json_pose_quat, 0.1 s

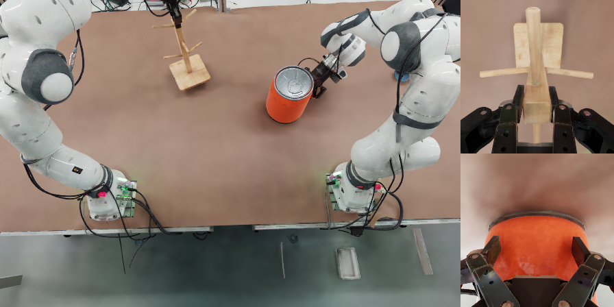R 407 -353 45, -36 59 -72, -86 -52 1, 84. L 543 180 368, 1 0 -100, -92 -40 -1, 27. Camera -248 -16 1137, 32 1 -95, -3 -100 -2
{"right": {"position": [0.407, -0.353, 0.045], "rotation": [0.182, -0.806, 0.457, 0.329], "gripper": 0.084}, "left": {"position": [0.543, 0.180, 0.368], "rotation": [0.005, -0.837, 0.547, -0.004], "gripper": 0.027}}

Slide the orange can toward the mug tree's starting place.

{"right": {"position": [0.363, -0.309, 0.055], "rotation": [0.197, -0.784, 0.495, 0.320]}, "left": {"position": [0.543, 0.128, 0.364], "rotation": [-0.004, -0.865, 0.502, 0.001], "gripper": 0.000}}
